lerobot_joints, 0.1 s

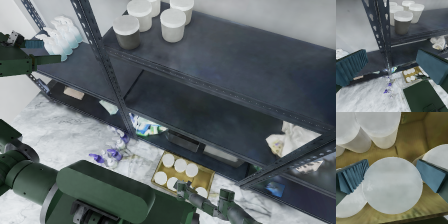R joints -72 98 -8 -28 -8 42 116, 290 -166 113, 43 -8 -90, -21 -98 -1, 84. L joints -59 24 -19 -127 -114 93 -54, 329 386 1154, 78 -28 -56, -34 -94 0, 86. Camera 37 -109 1578, 46 17 -87, 34 -94 0
{"right_j1.pos": -71.5, "right_j2.pos": 97.6, "right_j3.pos": -7.7, "right_j4.pos": -28.5, "right_j5.pos": -8.5, "right_j6.pos": 42.1, "right_j7.pos": 115.9, "right_grip.pos": 97, "left_j1.pos": -59.3, "left_j2.pos": 23.8, "left_j3.pos": -19.2, "left_j4.pos": -127.5, "left_j5.pos": -113.6, "left_j6.pos": 92.9, "left_j7.pos": -54.1, "left_grip.pos": 100}

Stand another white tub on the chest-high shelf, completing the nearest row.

{"right_j1.pos": -68.2, "right_j2.pos": 91.5, "right_j3.pos": -9.7, "right_j4.pos": -44.3, "right_j5.pos": -4.0, "right_j6.pos": 51.6, "right_j7.pos": 113.5, "right_grip.pos": 51, "left_j1.pos": -59.3, "left_j2.pos": 23.8, "left_j3.pos": -19.2, "left_j4.pos": -127.5, "left_j5.pos": -113.6, "left_j6.pos": 92.9, "left_j7.pos": -54.1, "left_grip.pos": 100}
